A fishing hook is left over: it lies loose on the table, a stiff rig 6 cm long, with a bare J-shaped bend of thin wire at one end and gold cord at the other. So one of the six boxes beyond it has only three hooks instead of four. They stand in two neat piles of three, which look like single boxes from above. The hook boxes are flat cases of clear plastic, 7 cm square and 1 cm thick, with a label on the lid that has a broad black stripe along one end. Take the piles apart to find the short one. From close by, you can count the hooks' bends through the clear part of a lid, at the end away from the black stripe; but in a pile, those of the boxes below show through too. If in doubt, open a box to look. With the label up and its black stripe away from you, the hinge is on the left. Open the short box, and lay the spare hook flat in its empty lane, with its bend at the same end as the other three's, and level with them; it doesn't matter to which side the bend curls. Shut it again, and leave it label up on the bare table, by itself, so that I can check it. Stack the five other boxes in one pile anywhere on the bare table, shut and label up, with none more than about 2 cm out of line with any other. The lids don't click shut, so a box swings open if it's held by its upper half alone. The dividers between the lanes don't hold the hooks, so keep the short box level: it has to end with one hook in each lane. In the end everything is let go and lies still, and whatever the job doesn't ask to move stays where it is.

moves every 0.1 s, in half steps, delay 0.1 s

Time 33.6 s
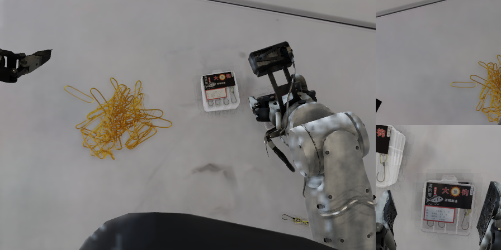C576 R540745324479580556593500536084e565704212 L432702337536555575590500457120e413698216

R516502495500498500500
R514500495
R510500495
R504500498
hold
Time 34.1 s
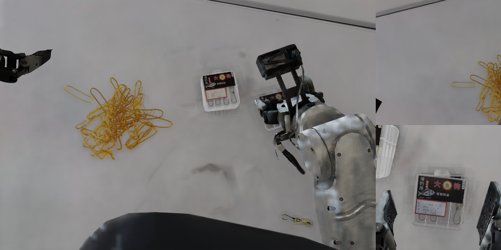C576 R543745323478580556593499537084e566704210 L432702337536555575590500457120e413698216

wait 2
R504516498500512502500
R508532499500526500500
R502548496498518500500
R494550497
R500536496
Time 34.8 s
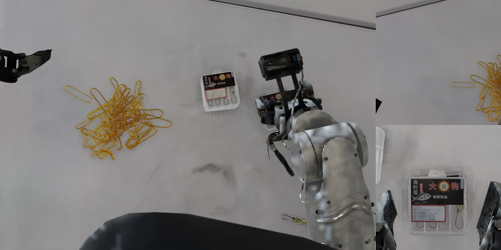C576 R544752323485580558597500526084e564705209 L432702337536555575590500457120e413698216

R500524496
R498518498
R498514496500500500475
R498506498500500500475
R498504498498500500484
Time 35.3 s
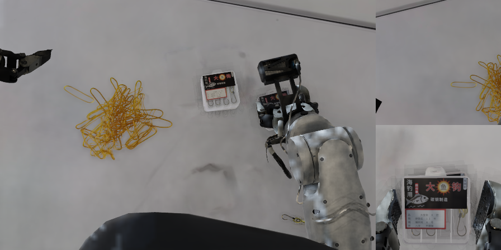C576 R544755323485580558597500526070e564705208 L432702337536555575590500457120e413698216

R498504498498500500490
R498502498500500500490
R500502498500500500490
R500490498
R500478498
R498468502
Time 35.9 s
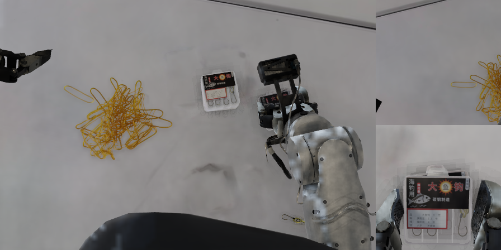C576 R544754322485580557597500526070e564705208 L432702337536555575590500457120e413698216

R500464504
R502474504
R503486506
R502494504
R502494504
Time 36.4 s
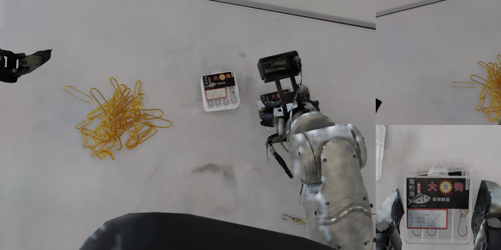C576 R544750322484580558597500526070e564705208 L432702337536555575590500457120e413698216

R502494504
R502494504
R502496504
R500496504
R500498502
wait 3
R517500486500486500490
R532500473500472500490
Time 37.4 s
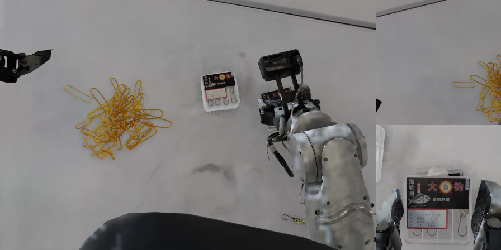C576 R544749322481580557595501531070e567704208 L432702337536555575590500457120e413698216

R551504465500468498490
R551504463500466498490
R553504463498466498490
R551502463498466498490
R553504463500466498490
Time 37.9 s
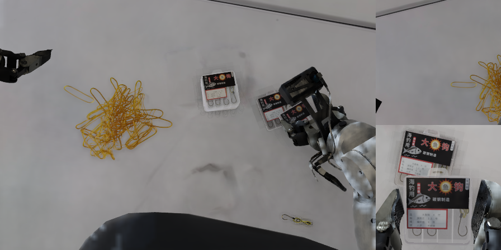C576 R555749313464580548580501560070e581701204 L432702337536555575590500457120e413698216

R553502465500466498490
R555510465500466498490
R550514470500470500490e570460502
R534514479498482498490e560462503
R523524486498490496490
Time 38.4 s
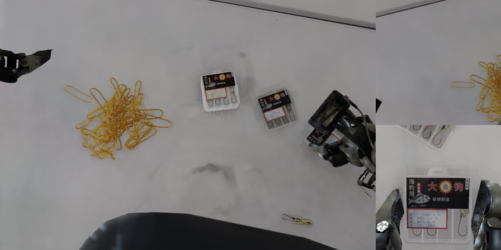C576 R566751305452580537561500579070e595695203 L432702337536555575590500457120e413698216

R507530491500492500490
R509534491498494500490e523482506
R504520496e531476509
R508518495
R502516498
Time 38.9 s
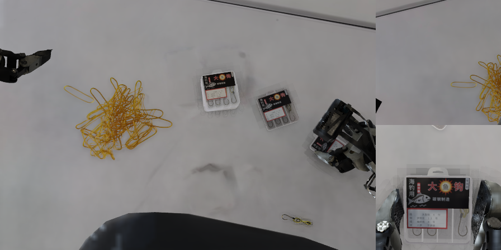C576 R567756304450579535558500581070e600690205 L432702337536555575590500457120e413698216

R502514498
R500506498500500500514e519484506
R500502498500500498511e520484504
R504502498498498496507
hold
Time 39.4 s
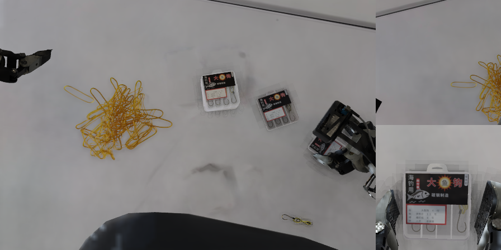C576 R568758304451580535558500581079e602689205 L432702337536555575590500457120e413698216

hold
R502502498
R506504495489500487500
R509506493478500474500
R504500496475498472500
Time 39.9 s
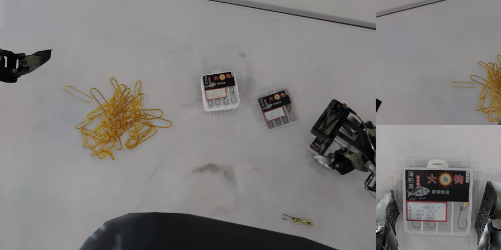C576 R570759302459587528559502581079e602688209 L432702337536555575590500457120e413698216

R502498496475498472500e498488550
R502496498475500472500e497484554
R506498499475498470500
R500498502486498483500
R494496505
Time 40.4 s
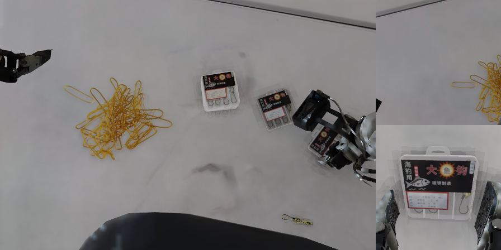C576 R570759301481598508559505581079e600687219 L432702337536555575590500457120e413698216

hold
hold
R498500500500502500495
R496500502500502500495
R496500500500502500484
R496500500500500500487e508492503
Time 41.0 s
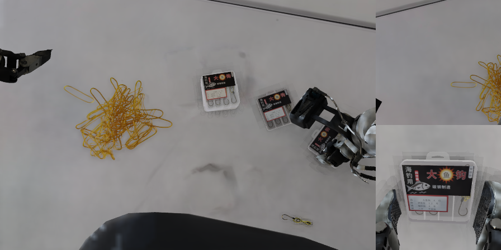C576 R570759301481598509560505580071e600686220 L432702337536555575590500457120e413698216

R498500500500500500492e508492503
hold
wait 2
R498498500500500500506
R498496500
R498494500508500495500
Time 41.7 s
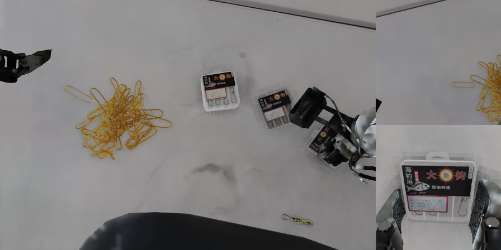C576 R570759301481598508560505580067e601685220 L432702337536555575590500457120e413698216

R500492502515500491500e522488482
R497496494517498488500e524486478
R501496494517498484500
R497496494515498487500
R493496493515498489500
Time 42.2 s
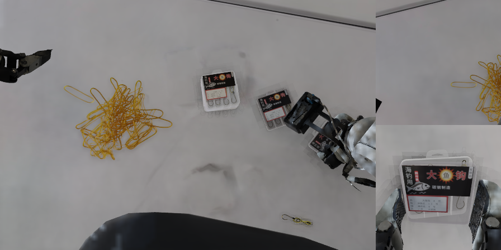C576 R570757302492597523559486579067e604684216 L432702337536555575590500457120e413698216

R495496492515498489500
R495496490515498489500
R495498492515500489500
R495498492515500487500
R493498491515498487500
